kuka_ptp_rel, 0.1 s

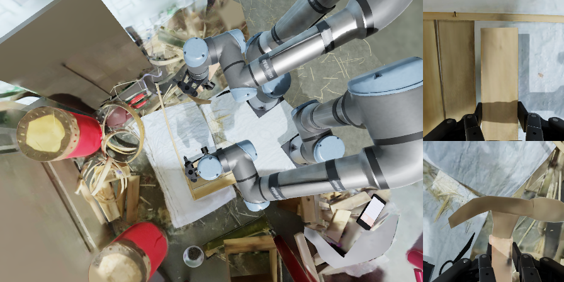R joints -105 -67 -142 -62 90 -36, 231 -373 159, -1 0 -100, 34 -94 0, 32. L joints -104 -97 -122 -51 90 0, 408 -69 128, 0 0 -100, -24 -97 0, 53. Camera 367 -110 1024, -2 -3 -100, -80 60 0

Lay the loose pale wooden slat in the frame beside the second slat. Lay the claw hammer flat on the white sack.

R: GRIP(0.0)
L: PTP_REL {A1 0.34, A2 -0.75, A3 0.20, A4 0.57, A5 0.00, A6 0.34}
L: GRIP(13.6)
